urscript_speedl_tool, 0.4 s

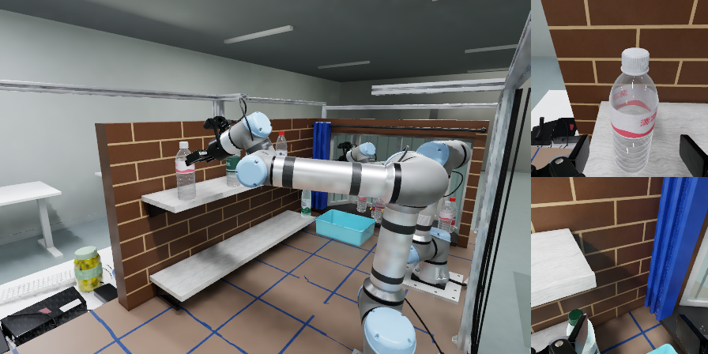R 408 311 1669, -39 42 82, 90 0 43, 87. L -240 165 954, -73 42 53, 59 1 81, 88. Camera 774, 0 22 97, 100 0 0

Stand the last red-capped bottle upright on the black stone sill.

speedl(in_tool([0.116, -0.282, -0.052, 0.42, 0.01, -0.18]), a=5) # right
rq_move(1) # right
speedl(in_tool([0.000, 0.000, 0.000, 0.00, 0.00, 0.00]), a=5) # left
rq_move(0) # left
